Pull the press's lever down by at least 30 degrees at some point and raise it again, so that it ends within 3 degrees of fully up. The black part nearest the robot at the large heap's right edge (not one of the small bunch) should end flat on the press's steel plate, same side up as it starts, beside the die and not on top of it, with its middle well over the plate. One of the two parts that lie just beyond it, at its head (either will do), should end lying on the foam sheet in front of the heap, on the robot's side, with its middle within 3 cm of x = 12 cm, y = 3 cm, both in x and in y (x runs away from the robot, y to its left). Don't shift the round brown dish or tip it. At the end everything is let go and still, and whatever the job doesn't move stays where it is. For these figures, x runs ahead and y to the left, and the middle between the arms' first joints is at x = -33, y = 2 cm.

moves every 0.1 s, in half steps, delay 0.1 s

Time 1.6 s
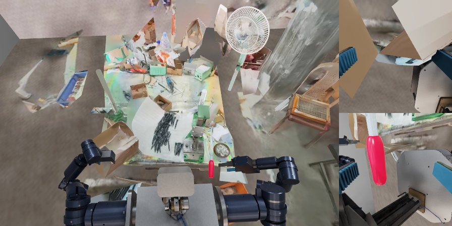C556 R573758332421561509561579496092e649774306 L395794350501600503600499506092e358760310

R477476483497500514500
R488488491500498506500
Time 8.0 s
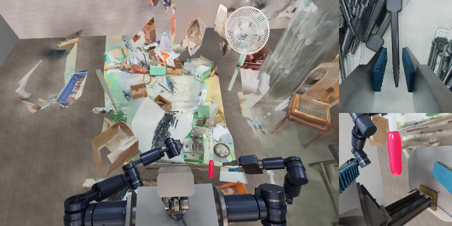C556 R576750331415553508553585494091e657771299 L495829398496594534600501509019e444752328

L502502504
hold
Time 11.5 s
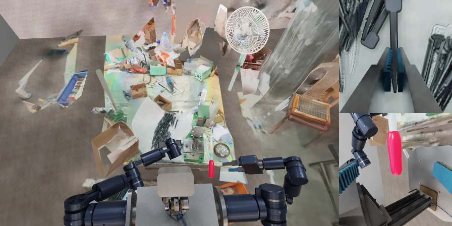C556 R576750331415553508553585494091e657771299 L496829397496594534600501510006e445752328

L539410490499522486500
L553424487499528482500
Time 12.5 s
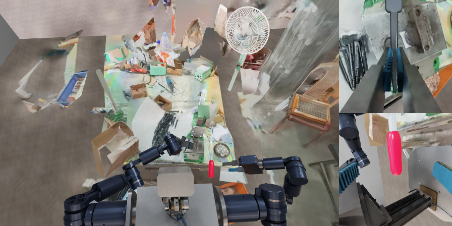C556 R576750331415553508553585494091e657771299 L529813389540589523588471461006e445751328

L506500498
hold
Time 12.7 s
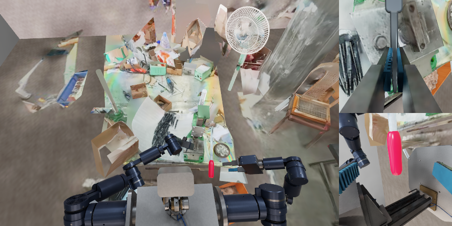C556 R576750331415553508553585494091e657771299 L531813389541589522586470460006e445751328

hold
hold
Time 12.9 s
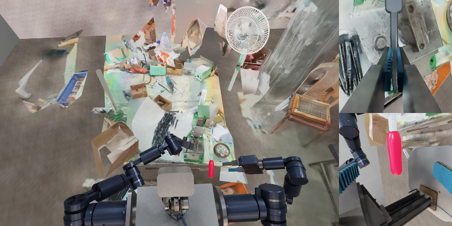C556 R576750331415553508553585494091e657771299 L531813389541589522586470460006e445751328

L504508498500494500500
Re500500500 L504508498e496502502
L506508494500496500500
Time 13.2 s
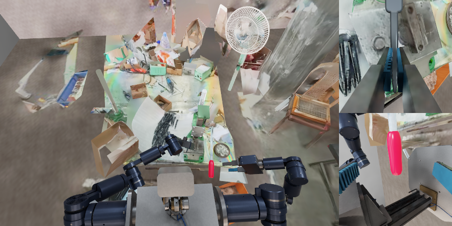C556 R576750331415553508553585494091e657771299 L532813388541588522587469462006e446751328

L504516498
L502526498
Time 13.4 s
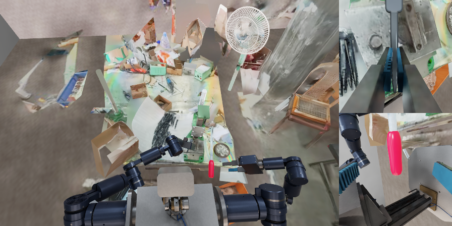C556 R576750331415553508553585494091e657771299 L533814388541588523588469463006e446751328

L500524500
L500518500
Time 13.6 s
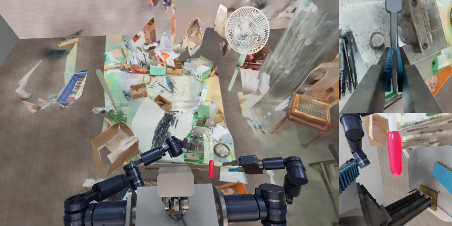C556 R576750331415553508553585494091e657771299 L532817388541588523588469463005e446751328

L502510500
L500508500
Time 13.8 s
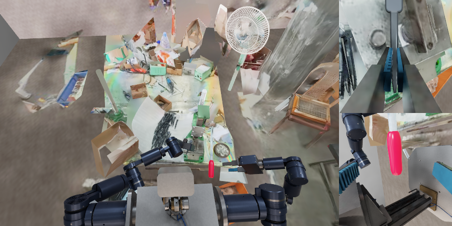C556 R576750331415553508553585494091e657771299 L532819388541588523588469463005e446751327

hold
hold
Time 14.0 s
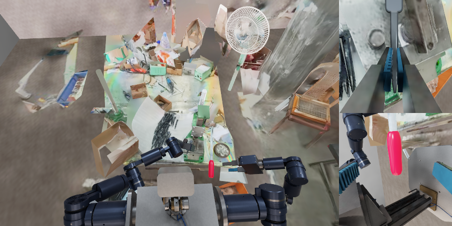C556 R576750331415553508553585494091e657771299 L533819388541588523588469463005e446751327

hold
hold
L502498500500500500514
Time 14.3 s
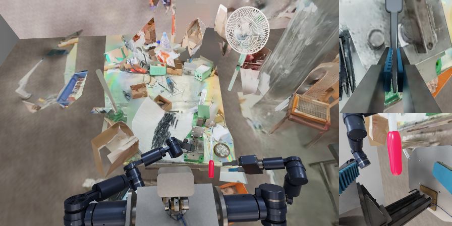C556 R576750331415553508553585494091e657771299 L533819388541588523588469463005e446751327

L500498500500500500508
L500498500
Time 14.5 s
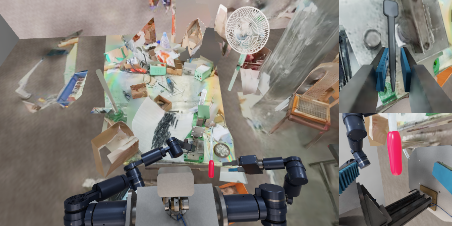C556 R576750331415553508553585494091e657771299 L533819388541588523587468463015e446751327

hold
L500488498
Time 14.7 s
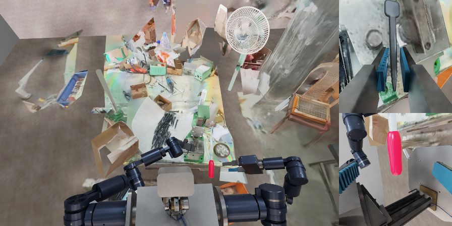C556 R576750331415553508553585494091e657771299 L533819388541588523588469463013e446751327

L498478496
L480446493502500506500
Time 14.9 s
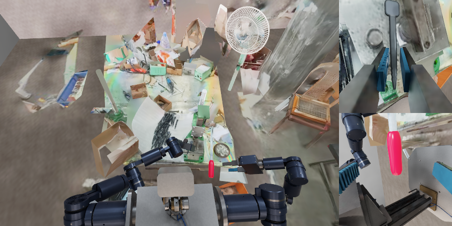C556 R576750331415553508553585494091e657771299 L533818387541588523588469463013e446752327

L464420492503500512500
L452428493505502518500
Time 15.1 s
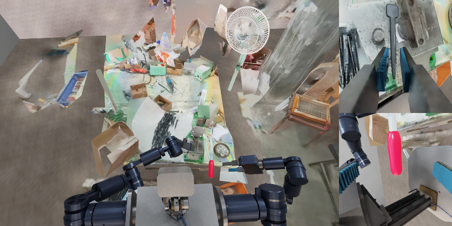C556 R576750331415553508553585494091e657771299 L530811386538590523589472463013e445751328

L446446495505502520500
L468472498501500512500
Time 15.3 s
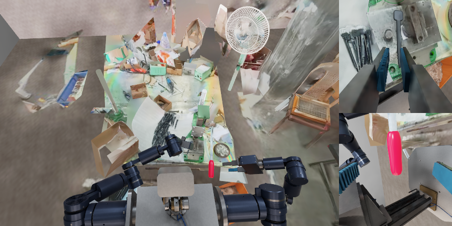C556 R576750331415553508553585494091e657771299 L525804386532592525590479462013e444750330

L492492500
hold
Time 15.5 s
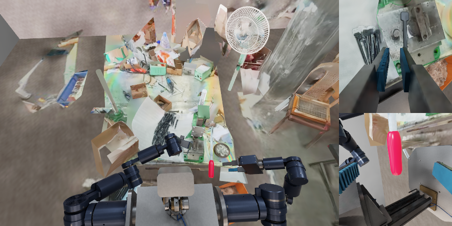C556 R576750331415553508553585494091e657771299 L522802386529592525591482462013e443749331

hold
hold
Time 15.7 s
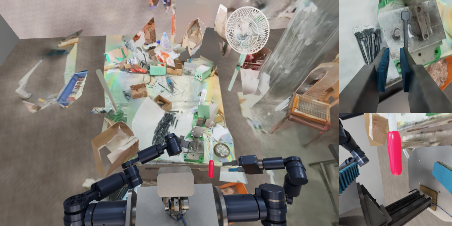C556 R576750331415553508553585494091e657771299 L522802386528592525591483462013e443749331

L477512513500502500487
L454524525500502500486
